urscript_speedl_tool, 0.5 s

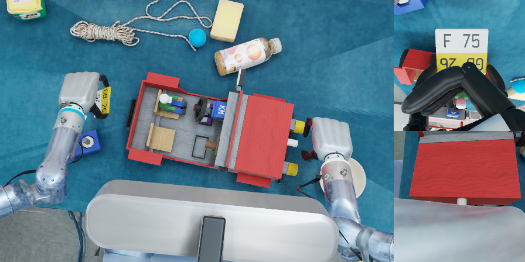R 255 962 135, -59 81 1, 16 10 98, 32, tips -32 97 114, -52 121 134, -53 87 95, -55 85 65, -70 83 53. L -230 999 248, 56 83 -6, 1 7 100, 69, tips 27 89 130, 44 143 141, 38 76 82, 48 74 63, 62 70 51. Camera 1112, 0 99 17, 100 0 0

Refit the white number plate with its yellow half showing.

speedl(in_tool([0.018, 0.006, 0.027, 0.12, -0.01, 0.13]), a=5) # right
rq_move(168) # right
set_thumb([0.000, 0.000, 0.000]) # right
set_index([0.000, 0.000, 0.000]) # right
set_middle([0.000, 0.000, 0.000]) # right
set_ring([0.000, 0.000, 0.000]) # right
set_little([0.000, 0.000, 0.000]) # right
speedl(in_tool([-0.066, -0.024, -0.014, 0.09, -0.69, 0.11]), a=5) # left
rq_move(191) # left
set_thumb([0.000, 0.000, 0.000]) # left
set_index([0.000, 0.000, 0.000]) # left
set_middle([0.000, 0.000, 0.000]) # left
set_ring([0.000, 0.000, 0.000]) # left
set_little([0.000, 0.000, 0.000]) # left
